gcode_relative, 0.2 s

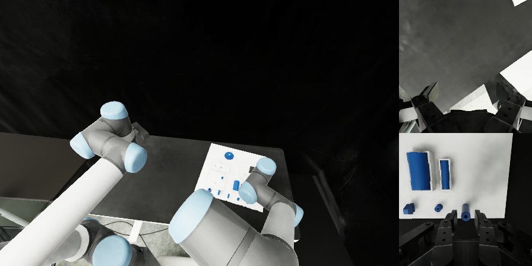R 301 -321 73, 0 0 -100, -27 -96 0, 27. L 336 247 307, 3 0 -100, -68 -74 -2, 85. Camera -127 -43 964, 70 1 -71, 3 -100 3

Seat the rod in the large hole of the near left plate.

T1 G91 G1 X0.3 Y-0.2 Z-9.7 A0.0 B0.0 C0.0 S27.5
